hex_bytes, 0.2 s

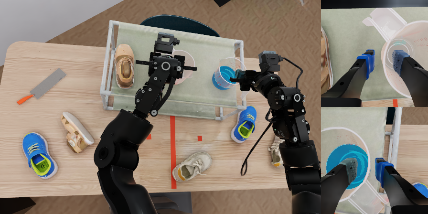R 365 602 293, -13 75 65, 99 11 7, 26. L 118 606 309, 14 85 51, 99 -10 -10, 26. Camera 864, 16 95 27, 99 -17 0

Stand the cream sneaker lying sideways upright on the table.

8037FA7FA800800800B977FC7F57FF7FF805807B98
